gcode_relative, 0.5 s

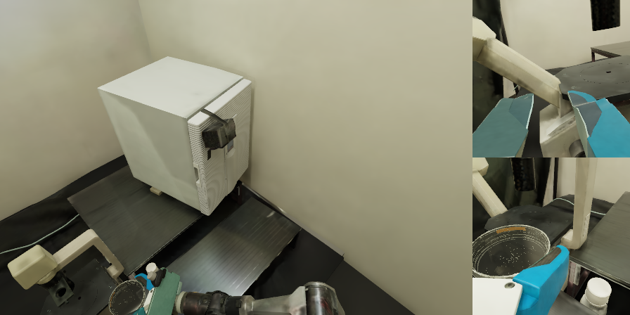R 466 12 239, 86 46 -22, 48 -88 3, 113. L 509 233 210, 100 -9 3, -8 -98 -15, 43. Camera 34 5 1041, 50 -56 -66, -76 -65 -1

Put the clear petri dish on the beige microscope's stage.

T1 G91 G1 X55.5 Y47.1 Z-0.9 A-0.2 B-0.3 C1.7 S73.0
T2 G91 G1 X0.0 Y0.0 Z0.0 A0.0 B0.0 C0.0 S42.3
